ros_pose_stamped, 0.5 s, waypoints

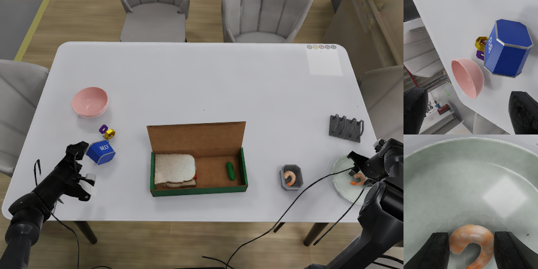R 323 -541 20, 7 -8 -99, -74 -67 1, 35. L 341 336 158, 84 -15 -52, -41 44 -80, 67. Camera -3 -5 896, 49 -1 -87, -1 -100 1
right_pose: {position: {x: 0.3235, y: -0.5413, z: 0.0202}, orientation: {x: 0.914, y: -0.403, z: 0.049, w: 0.024}}
right_gripper: {position: 0.0350}
left_pose: {position: {x: 0.3414, y: 0.3356, z: 0.1577}, orientation: {x: -0.427, y: 0.759, z: -0.312, w: 0.379}}
left_gripper: {position: 0.0672}

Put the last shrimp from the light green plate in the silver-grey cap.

right_pose: {position: {x: 0.3236, y: -0.5313, z: 0.0802}, orientation: {x: 0.913, y: -0.404, z: 0.051, w: 0.024}}
right_gripper: {position: 0.0321}
left_pose: {position: {x: 0.3405, y: 0.3357, z: 0.1587}, orientation: {x: -0.432, y: 0.756, z: -0.313, w: 0.379}}
left_gripper: {position: 0.0677}
